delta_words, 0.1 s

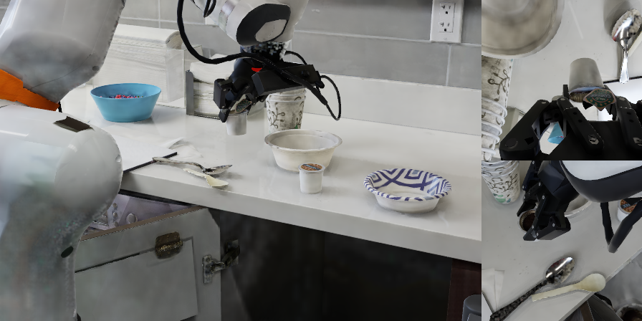R -15 387 1467, -31 85 42, -81 -1 -59, 47. Camera 491, 0 31 95, 100 0 0

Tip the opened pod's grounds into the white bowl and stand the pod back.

R left 4 down 40 near 24 tipaway 5 cw 7 tipleft 3 close 40
